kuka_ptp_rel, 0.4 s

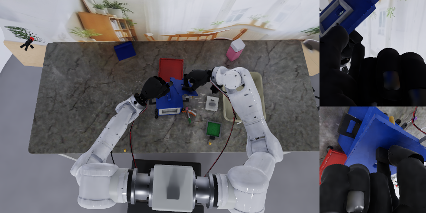R joints -53 -57 60 -85 -11 -8 60, 462 -76 227, -54 68 -50, -83 -31 46, 9, tips -2 -136 206, 2 -143 192, -25 -123 111, 3 -113 108, 6 -116 93. L joints 78 -64 -58 -84 78 -18 46, 461 9 239, 13 -91 -39, 55 -26 80, 19, tips 20 141 195, 29 164 185, -4 137 98, 19 125 96, 23 129 78. Camera -14 32 1277, 34 2 -94, 4 -100 0

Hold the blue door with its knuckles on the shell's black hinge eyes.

R: GRIP(0.0)
L: PTP_REL {A1 -0.52, A2 -2.25, A3 1.60, A4 0.65, A5 2.63, A6 2.76, A7 -0.87}
L: GRIP(13.2)
L: SET_thumb({thumb_x 2.9, thumb_y 2.5, thumb_z -1.6})
L: SET_index({index_x 1.1, index_y -3.7, index_z -2.6})
